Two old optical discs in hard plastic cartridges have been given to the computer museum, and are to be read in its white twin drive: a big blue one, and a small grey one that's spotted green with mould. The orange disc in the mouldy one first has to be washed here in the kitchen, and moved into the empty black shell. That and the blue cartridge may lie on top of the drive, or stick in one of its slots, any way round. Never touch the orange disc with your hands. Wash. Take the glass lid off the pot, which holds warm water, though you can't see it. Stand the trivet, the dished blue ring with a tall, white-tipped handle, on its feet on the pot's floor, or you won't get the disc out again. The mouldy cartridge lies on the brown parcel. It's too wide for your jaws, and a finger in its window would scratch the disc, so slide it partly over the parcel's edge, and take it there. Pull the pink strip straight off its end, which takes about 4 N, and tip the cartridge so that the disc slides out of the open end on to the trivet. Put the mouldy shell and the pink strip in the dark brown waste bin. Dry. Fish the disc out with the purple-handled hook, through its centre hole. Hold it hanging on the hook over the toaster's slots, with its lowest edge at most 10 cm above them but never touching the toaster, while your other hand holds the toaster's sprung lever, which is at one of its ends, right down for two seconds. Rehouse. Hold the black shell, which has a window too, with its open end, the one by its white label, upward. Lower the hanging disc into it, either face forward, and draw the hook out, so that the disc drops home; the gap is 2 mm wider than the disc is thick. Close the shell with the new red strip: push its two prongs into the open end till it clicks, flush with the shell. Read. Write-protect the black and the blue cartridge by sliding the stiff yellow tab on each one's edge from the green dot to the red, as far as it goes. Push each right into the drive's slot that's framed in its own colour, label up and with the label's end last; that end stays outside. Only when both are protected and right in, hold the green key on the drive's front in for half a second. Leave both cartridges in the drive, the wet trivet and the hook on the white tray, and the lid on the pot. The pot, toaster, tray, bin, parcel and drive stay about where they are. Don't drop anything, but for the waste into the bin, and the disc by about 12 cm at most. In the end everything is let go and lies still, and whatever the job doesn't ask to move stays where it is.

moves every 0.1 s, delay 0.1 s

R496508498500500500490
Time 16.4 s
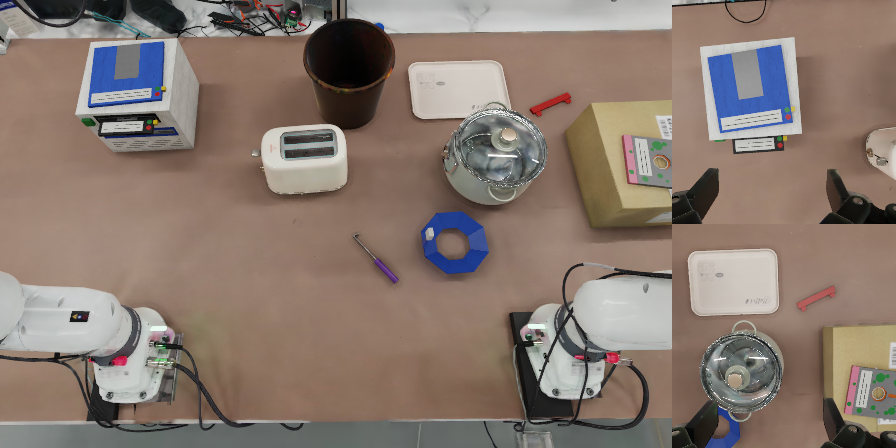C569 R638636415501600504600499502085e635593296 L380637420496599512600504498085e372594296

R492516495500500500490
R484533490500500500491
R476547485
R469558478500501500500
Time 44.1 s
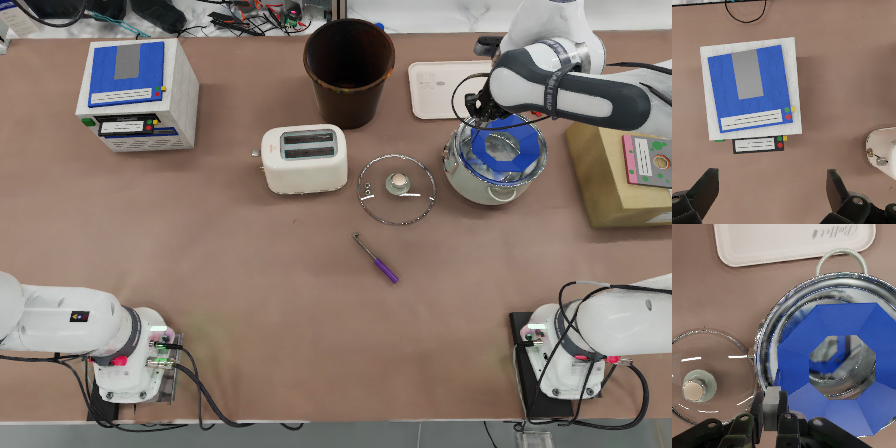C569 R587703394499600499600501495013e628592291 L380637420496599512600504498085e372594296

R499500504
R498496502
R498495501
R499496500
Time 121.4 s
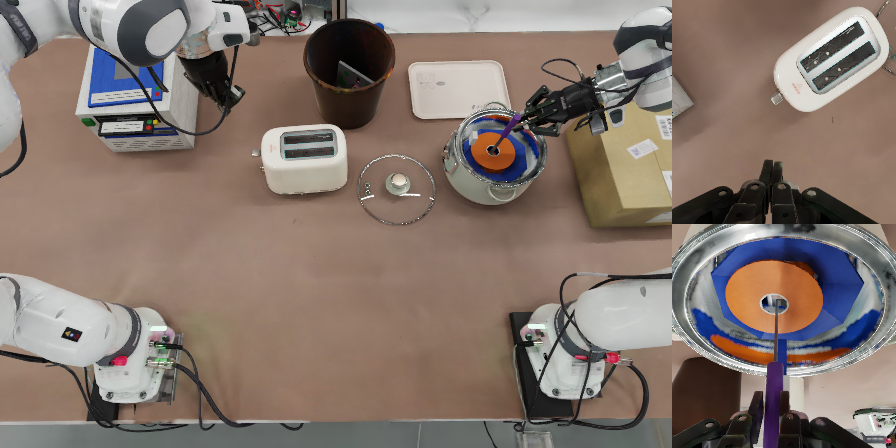C569 R608708397426567499504503400016e638594302 L441671381500600500587500451000e377592282

R505470483
R505471484
R506471485
R506471486
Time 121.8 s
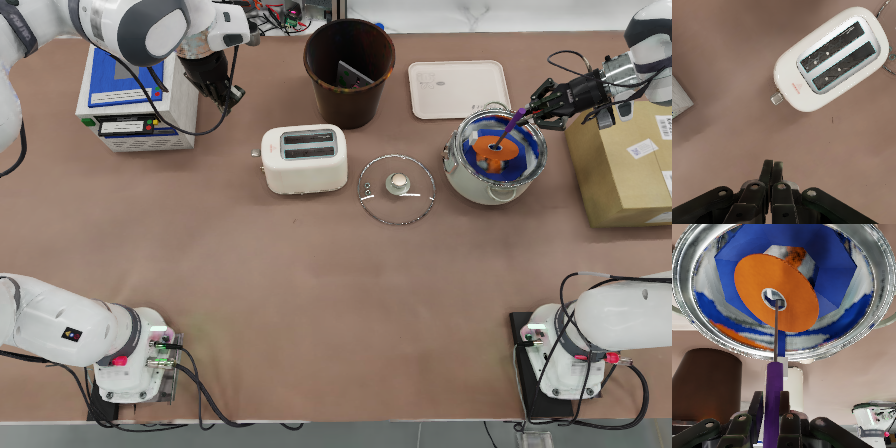C569 R608701397426567499504503400016e638593297 L441671381500600500587500451000e377592282

R506471487
R506469488
R506466489
R506462489
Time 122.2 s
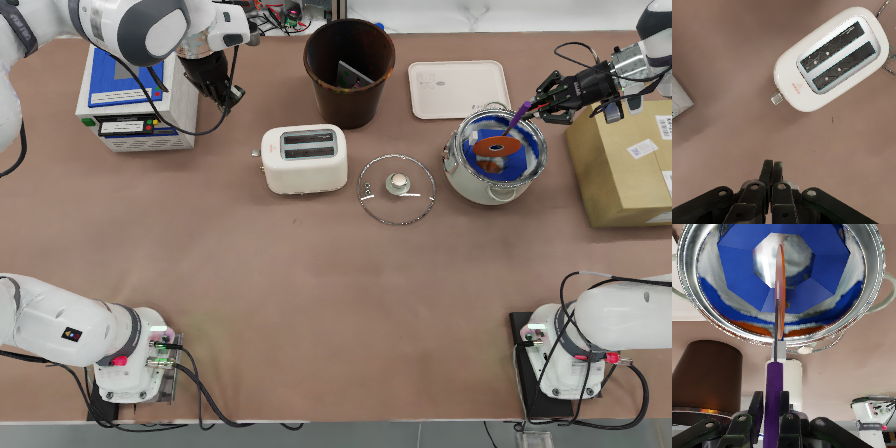C569 R607694396425567499504503400016e639592292 L441671381500600500587500451000e377592282

R506458489
R507454489
R507453489
R508453489
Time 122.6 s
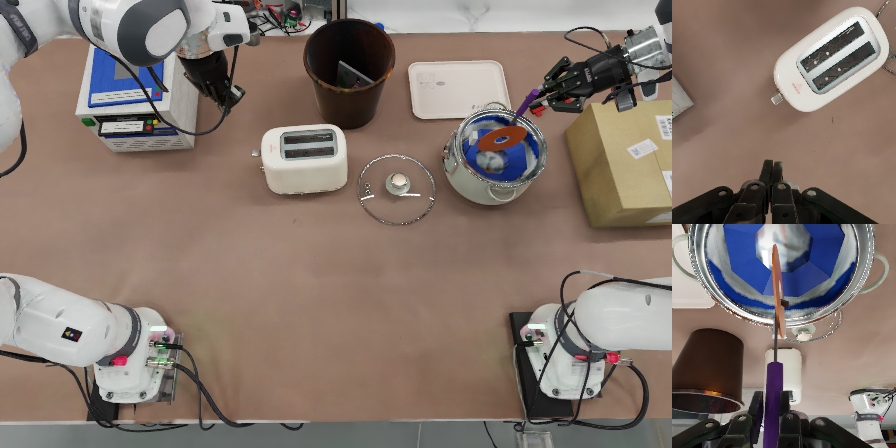C569 R607683396425566499504503400016e639591288 L441671381500600500587500451000e377592282

R508455489498500498490
R508463489498500498490
R508471489497500498490
R508483490497500497490
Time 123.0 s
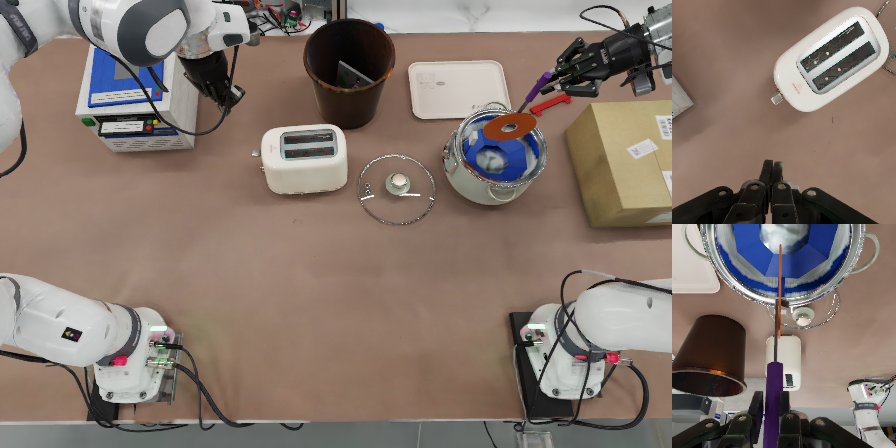C569 R607670396425566499504504400016e639591283 L441671381500600500587500451000e377592282

R507491490497500497490
R507497490497500497490
R507498490497500497490
R507498490497500497490
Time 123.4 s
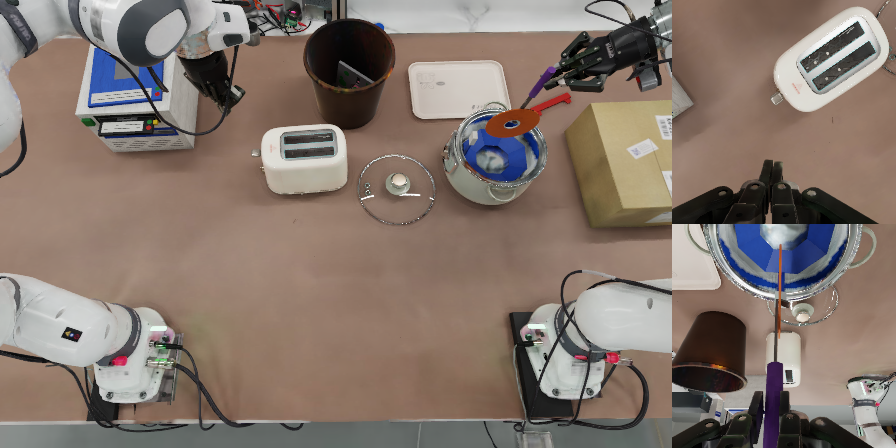C569 R607667396425566499504503400016e639591282 L441671381500600500587500451000e377592282

R507498490497500497490
R506497492
R504496494
R502497496
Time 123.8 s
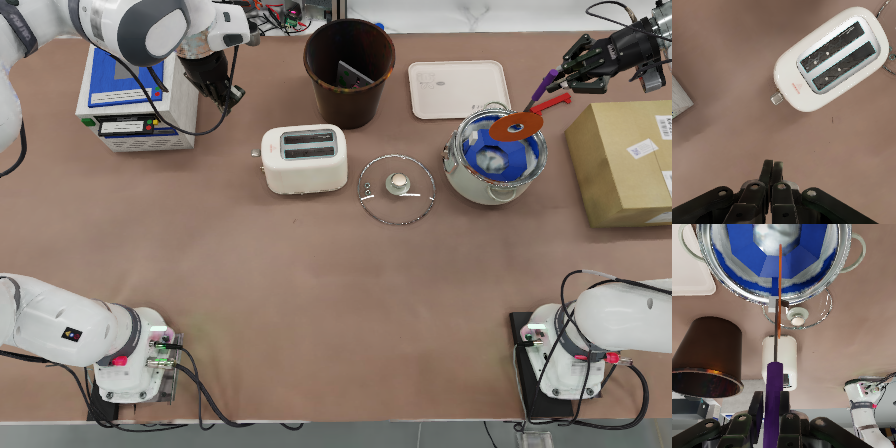C569 R609668394426567497504501400016e640591282 L441671381500600500587500451000e377592282

R501499498
hold
R499502500
R499503500
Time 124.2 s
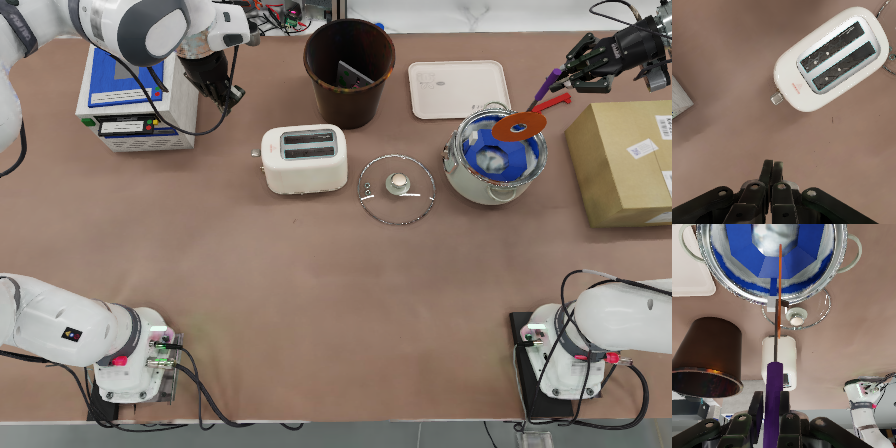C569 R609666393426568498504501400016e640591281 L441671381500600500587500451000e377592282

R499503500
R499503500
R499503500
R499502500
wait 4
R499490501 L500504501501504499500
R499479500501498500490 L500508502501508498500
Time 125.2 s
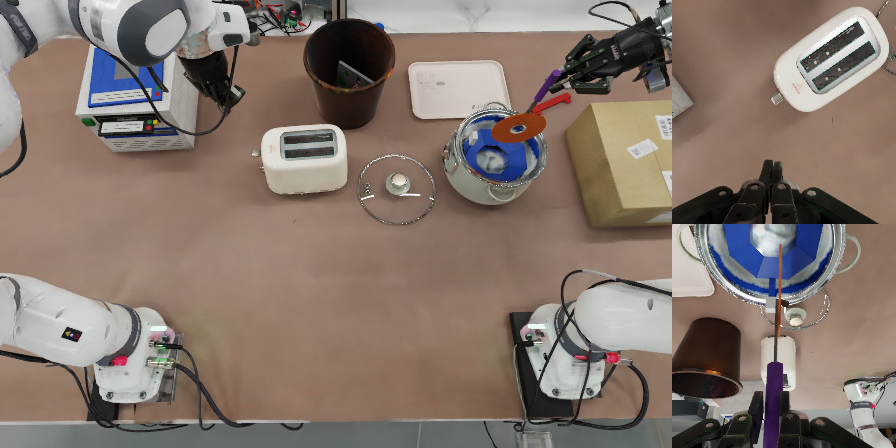C569 R609667393426568497504500400016e640591281 L441671381500600500587500451000e377592282

R484468502501497500490 L500518505502518496500
R470459504501496500490 L499527507503525494500
R453462506500496500490 L499539509504532492500
R441469507500496500490 L499547508504535490500
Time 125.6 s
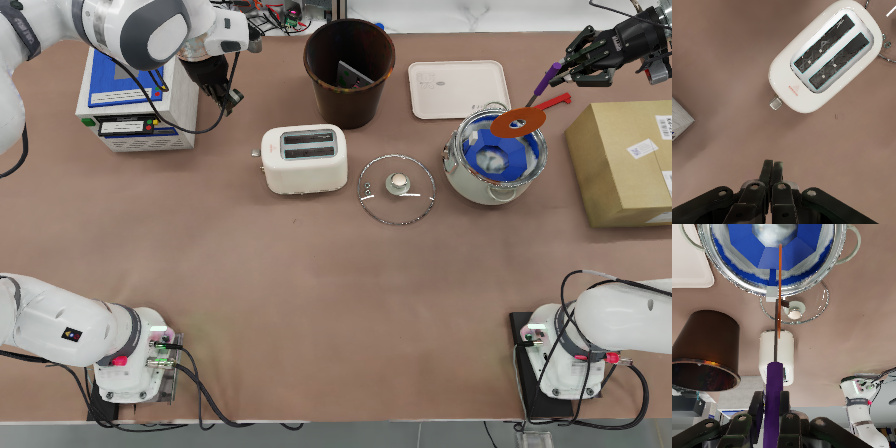C569 R605661393426568496507501400016e639591280 L441675383501600501577500436000e377592283

R434478507500497500490 L499553508504537490500
R432484510 L499557508504537490500
R432488513501500502490 L499562509505537490500
R432491514 L500565510505537490500
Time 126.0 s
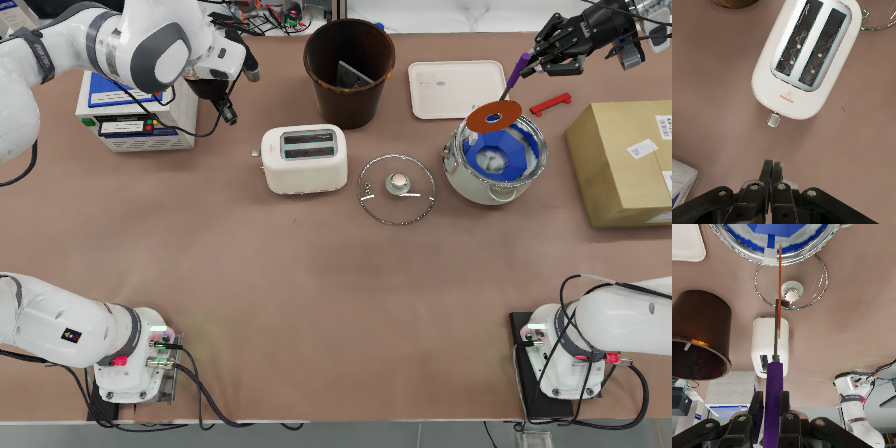C569 R587655393428569492511500401016e637591281 L440690387510599502547497412000e377592286

R433493515 L501565509505532491500
R432496517500500503490 L503564508504528492500
R431497518 L508555505503518494500
R430498518 L512546503503511496500
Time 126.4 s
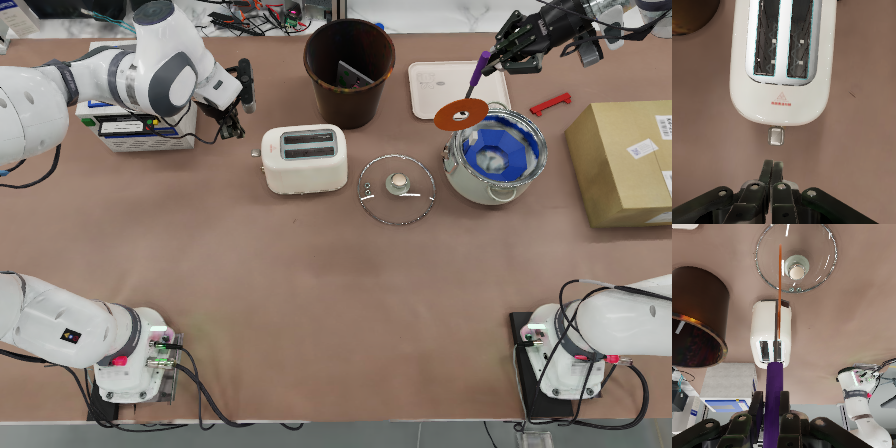C569 R570654394428569492512501401016e635591281 L440707390517599501517498402000e379593292

R430499518 L512532501502505497500
R429499517499501503490 L511522500502502497500
R429499516499502503490 L507511499502501497500
R429499515499502503490 L504503499502500497500
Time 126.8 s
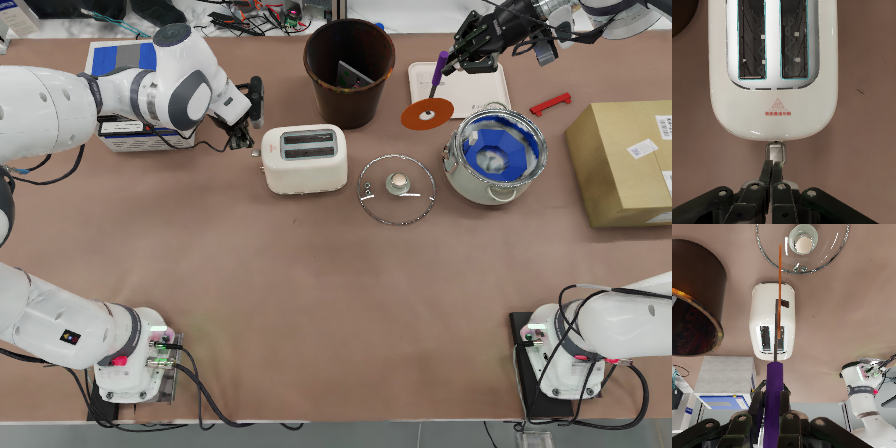C569 R549656395429569491513501401016e631591287 L443720391518598500507498400000e383596300

R428499514500502503490 L502499499502500497500
R428499513500502503490 L501498499502499497500
R427499512499502503490 L501498499502499497500
R427500510499502503490 L501499499501499497500
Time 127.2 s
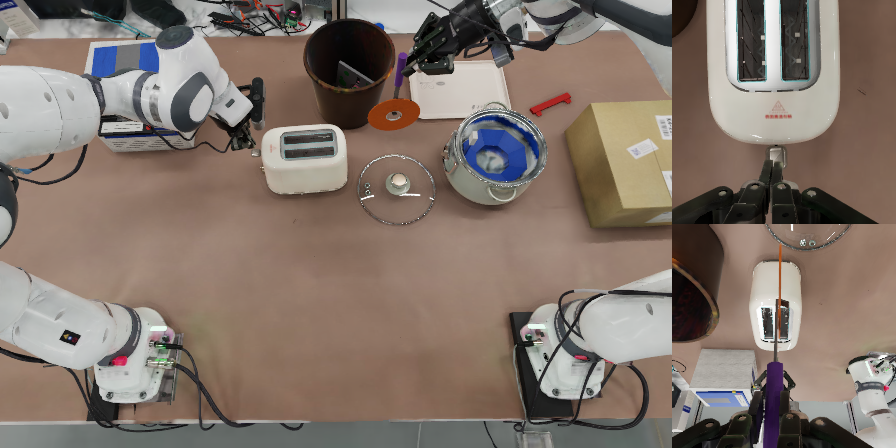C569 R530657396429570492513502401016e627592293 L443721391518598500507499400000e383596301

R427500509499502503490 L500499497
R428501508499502503490 L499500496
R429502506499503503490 L498499497
R430502505499503502490 L498498497
